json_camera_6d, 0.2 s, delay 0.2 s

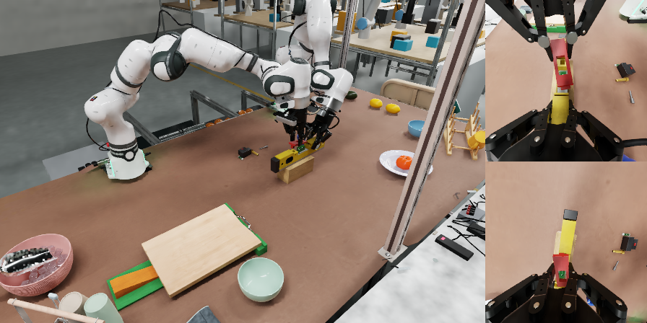R 229 -84 1367, 6 80 60, -75 -36 55, 32. L 306 -73 1452, -42 89 16, -62 -41 67, 33. Camera 857, -1 -84 -55
{"right": {"position": [0.229, -0.084, 1.367], "rotation": [-0.655, 0.485, -0.579, -0.753, -0.359, 0.552], "gripper": 0.032}, "left": {"position": [0.306, -0.073, 1.452], "rotation": [-0.664, -0.186, -0.724, -0.618, -0.409, 0.671], "gripper": 0.033}}

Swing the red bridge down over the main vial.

{"right": {"position": [0.233, -0.075, 1.370], "rotation": [-0.663, 0.475, -0.578, -0.746, -0.357, 0.562], "gripper": 0.000}, "left": {"position": [0.307, -0.073, 1.452], "rotation": [-0.664, -0.187, -0.724, -0.618, -0.409, 0.671], "gripper": 0.000}}
